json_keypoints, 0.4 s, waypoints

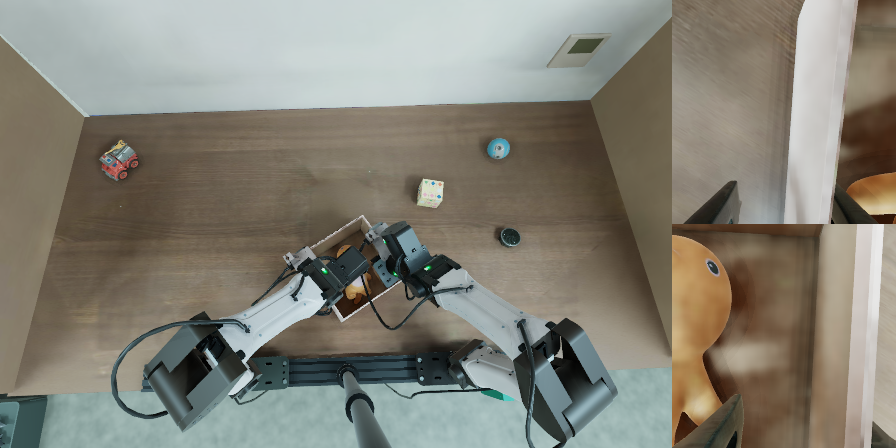R 256 -83 65, 36 26 -90, 57 -82 -1, 37. L 189 76 62, 16 10 -98, 57 -82 1, 37. Camera 60 39 903, 33 -1 -94, -3 -100 0
{"right": {"points": [213.4, -115.1, 172.8, 239.8, -59.9, 65.7, 272.5, -106.9, 64.8]}, "left": {"points": [169.1, 63.6, 179.3, 204.8, 52.3, 61.8, 172.2, 99.2, 61.2]}}

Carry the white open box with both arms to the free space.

{"right": {"points": [213.9, -114.7, 230.6, 239.9, -62.6, 121.8, 272.1, -110.5, 121.9]}, "left": {"points": [165.9, 65.0, 240.9, 198.2, 52.8, 122.4, 165.6, 100.5, 122.7]}}
